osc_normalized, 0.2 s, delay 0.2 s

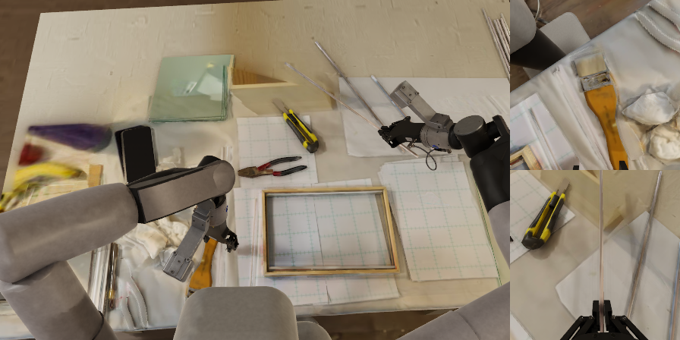R 567 -360 76, 51 45 -73, 69 -72 4, 5. L 297 70 75, -12 2 -99, 49 87 -4, 52. Camera 8 -13 1038, 44 -1 -90, -5 -100 -1

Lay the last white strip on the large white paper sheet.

[0.107, -0.098, -0.026, 0.020, 0.004, -0.127, 1.00, 0.014, 0.032, -0.011, 0.049, 0.061, 0.082, -0.49]
